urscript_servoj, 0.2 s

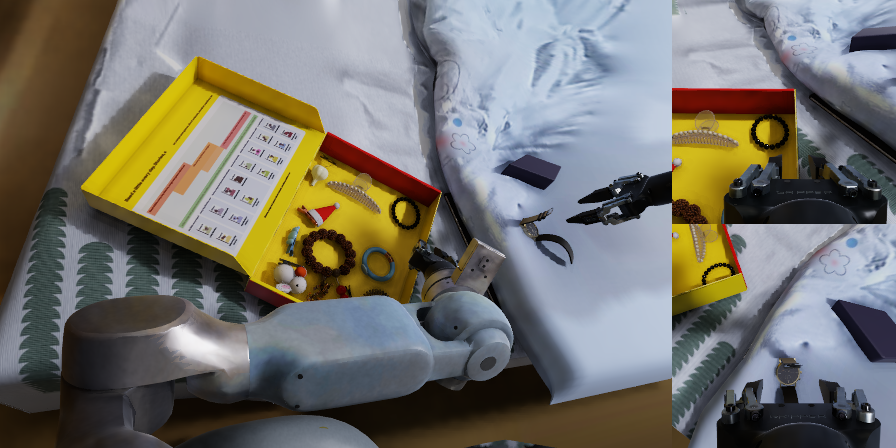R joints 101 22 -159 87 65 -28 -45, 425 -521 198, 21 17 -96, 62 -78 0, 62. L joints 18 -87 56 -99 -79 22 -69, 402 -252 99, 63 -42 -66, -52 -85 4, 30. Camera 156 204 718, 39 -39 -84, -17 -92 35
servoj([1.7663, 0.3890, -2.7701, 1.5234, 1.1259, -0.4943, -0.7842]) # right
rq_move(102) # right
servoj([0.3193, -1.5207, 0.9851, -1.7206, -1.3843, 0.3868, -1.2115]) # left
rq_move(181) # left

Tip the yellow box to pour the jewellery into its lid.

rq_move(101) # right
servoj([0.3214, -1.5235, 0.9976, -1.6928, -1.3713, 0.3701, -1.1879]) # left
